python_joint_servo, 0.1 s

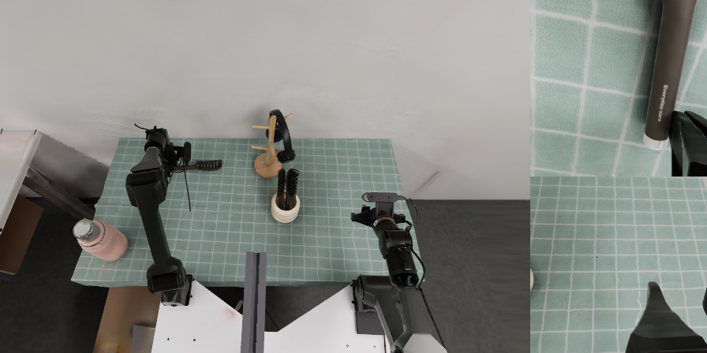R joints 0 42 -27 -1 35 1, 222 -298 244, 68 -5 -73, -1 -100 6, 33. L joints 11 135 -103 2 60 95, 453 400 31, 1 2 -100, -99 -10 -1, 0. Camera -131 20 1099, 47 1 -88, 3 -100 1
right.servo_j([0.008, 0.733, -0.469, -0.021, 0.610, 0.024])
right.gripper.move(0.033)
left.servo_j([0.191, 2.362, -1.791, 0.030, 1.042, 1.653])
left.gripper.move(0.000)

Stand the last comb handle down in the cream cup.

right.gripper.move(0.034)
left.servo_j([0.071, 2.322, -1.790, 0.099, 1.071, 1.519])
left.gripper.move(0.040)
